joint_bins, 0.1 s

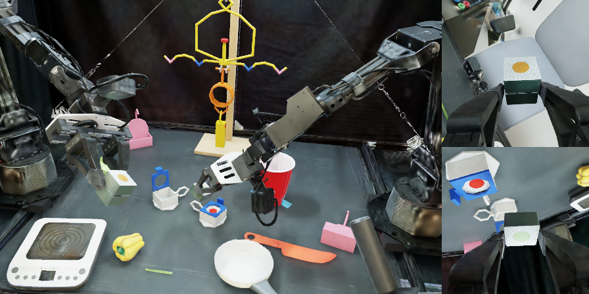R joints 16 9 26 128 -27 95, -59 14 108, 17 64 -75, -83 50 23, 36. L joints -34 -16 35 -41 17 15, -279 131 249, -63 -58 -52, -77 46 44, 36. Camera -808 -98 618, 88 9 -47, 12 -99 4

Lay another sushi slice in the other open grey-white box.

125 137 112 144 118 113 0 128 128 128 128 128 128 0
